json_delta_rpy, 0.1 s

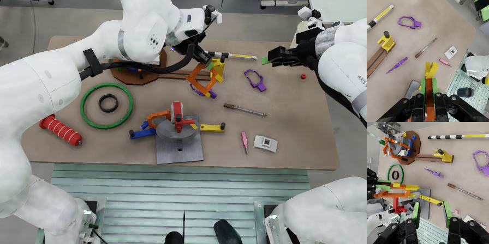R 398 -259 331, 33 55 -77, 21 -84 -51, 39. L 404 -73 302, 4 -55 -83, -76 -55 33, 13. Camera -150 0 1036, 44 0 -90, 2 -100 1

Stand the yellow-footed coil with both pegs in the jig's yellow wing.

{"right": {"position": {"x": 0.6, "y": -4.8, "z": 0.8}, "rotation": {"roll": -0.5, "pitch": 0.3, "yaw": 0.1}}, "left": {"position": {"x": -13.4, "y": -4.0, "z": -24.0}, "rotation": {"roll": 5.4, "pitch": -1.3, "yaw": -6.9}, "grip": 0.00}}
